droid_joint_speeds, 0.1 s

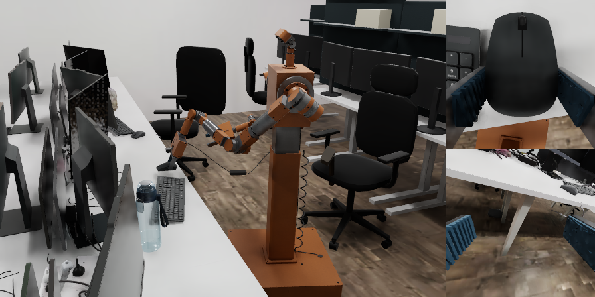R joints 70 -69 -85 -118 12 29 -9, 390 -393 58, 93 0 -36, 13 -94 31, 88. L joints -129 -115 144 -61 4 94 -65, 593 0 62, 40 7 -91, 14 -99 -1, 60. Torso joints 131. Base. Camera 411 1973 867, -4 -94 -34, -100 5 0

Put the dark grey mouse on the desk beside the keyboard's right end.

[0.00, 0.00, 0.00, 0.00, 0.00, 0.00, 0.00, 0.00, 0.00, 0.00, 0.01, 0.14, 0.01, -0.11, -0.03, 0.55, 0.000, 0.000, 0.000, 0.00]
